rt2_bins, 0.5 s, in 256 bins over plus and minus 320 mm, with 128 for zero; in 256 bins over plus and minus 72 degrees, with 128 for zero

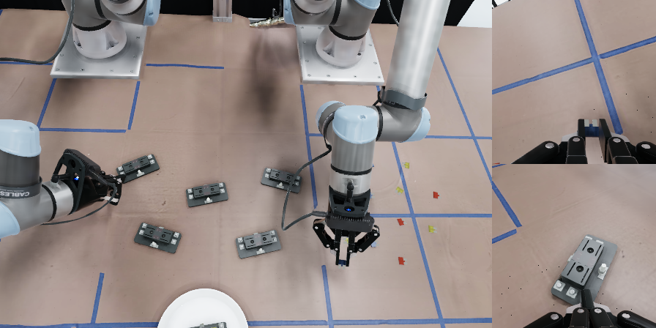R 469 -239 20, -60 42 -68, 57 82 0, 0. L 675 265 61, 59 7 -80, -21 -95 -24, 16. Camera 871 14 798, -50 6 -86, 2 100 6

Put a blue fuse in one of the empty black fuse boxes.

0 128 128 128 128 128 128 254 128 127 129 131 130 123 254
